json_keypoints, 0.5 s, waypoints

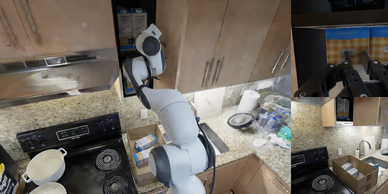R 668 25 940, 98 -2 -20, 2 100 3, 26. Camera -253 157 1198, 81 -15 -57, -18 -98 -1
{"arm": {"points": [550.6, 27.2, 964.2, 667.6, 2.2, 939.3, 668.7, 47.8, 940.5]}}

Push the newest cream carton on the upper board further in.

{"arm": {"points": [591.0, 26.0, 963.6, 707.6, -1.1, 939.2, 709.2, 44.5, 939.2]}}
